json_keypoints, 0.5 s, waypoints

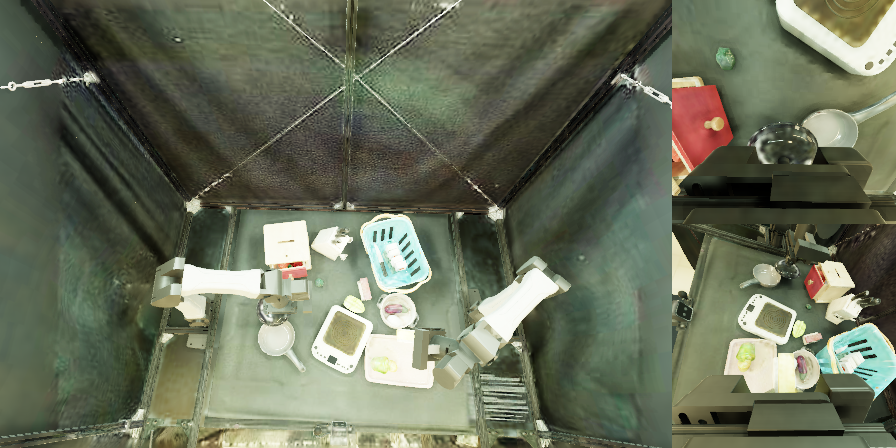R -91 -224 180, 30 61 -73, 95 -11 30, 30. L 19 226 90, 0 0 -100, -100 -2 0, 21. Camera -238 15 1235, 43 0 -90, 0 -100 0
{"right": {"points": [-127.7, -297.4, 267.9, -115.0, -221.0, 172.9, -68.0, -226.5, 187.7]}, "left": {"points": [19.8, 227.0, 210.5, -0.9, 225.9, 90.5, 39.8, 226.9, 90.4]}}

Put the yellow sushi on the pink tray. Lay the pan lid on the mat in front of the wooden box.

{"right": {"points": [-141.8, -350.4, 240.8, -115.2, -272.8, 152.6, -96.1, -275.8, 158.1]}, "left": {"points": [50.6, 239.7, 202.4, 40.7, 243.5, 82.5, 60.7, 243.0, 82.5]}}
